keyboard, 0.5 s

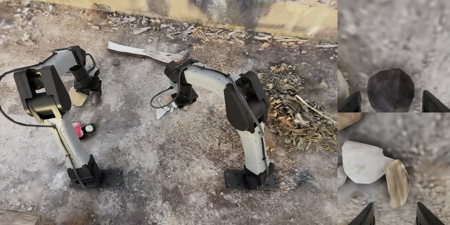R 58 700 393, 4 100 -3, 89 -2 46, 40. L -390 697 470, -1 100 -3, 100 1 -1, 59. Camera 733, -2 89 46, 100 2 0

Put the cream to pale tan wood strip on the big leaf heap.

R> f9 s1 x1 L> a1 r30
